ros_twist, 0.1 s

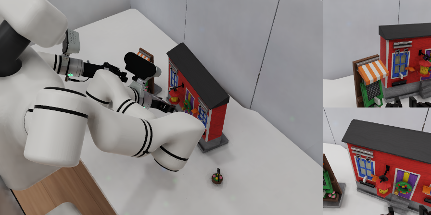R 364 -26 183, 69 16 -70, 23 -97 1, 45. L 348 176 152, 82 -40 -41, -44 -90 0, 20. Camera -104 -627 989, 41 54 -73, 80 -60 0

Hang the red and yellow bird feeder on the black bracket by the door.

finished: true
